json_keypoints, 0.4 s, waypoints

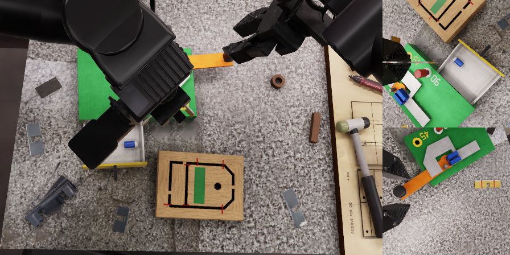R 532 -44 124, 6 34 -94, 99 -17 0, 39. L 382 40 119, 23 -12 -97, 46 89 0, 2. Camera 142 55 866, 28 -9 -96, 30 -94 18
{"right": {"points": [525.7, -84.5, 236.1, 503.0, -38.5, 123.6, 561.6, -48.6, 123.4]}, "left": {"points": [354.3, 54.4, 234.5, 386.7, 49.8, 118.5, 376.5, 30.1, 118.6]}}

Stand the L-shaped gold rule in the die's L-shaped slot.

{"right": {"points": [525.8, -84.5, 236.2, 502.8, -38.4, 123.7, 561.9, -48.7, 123.4]}, "left": {"points": [290.1, 4.5, 221.5, 320.9, 14.1, 105.4, 320.5, -5.9, 105.4]}}
